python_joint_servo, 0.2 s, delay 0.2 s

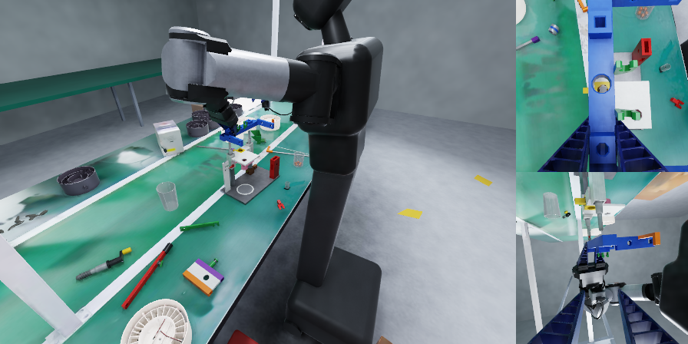R joints -48 -61 33 -68 -145 91 0, 360 -143 323, -19 93 -30, -98 -18 7, 41. L joints -92 74 -82 -109 -62 -57 -42, 345 86 258, -6 -49 -87, -99 13 0, 28. Camera -163 769 644, 41 -72 -56, -87 -50 0
right.servo_j([-0.835, -1.061, 0.571, -1.182, -2.533, 1.588, -0.004])
right.gripper.move(0.041)
left.servo_j([-1.613, 1.286, -1.425, -1.902, -1.087, -0.988, -0.734])
left.gripper.move(0.028)

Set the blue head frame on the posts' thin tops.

right.gripper.move(0.042)
left.servo_j([-1.593, 1.279, -1.437, -1.903, -1.105, -0.967, -0.727])
left.gripper.move(0.000)
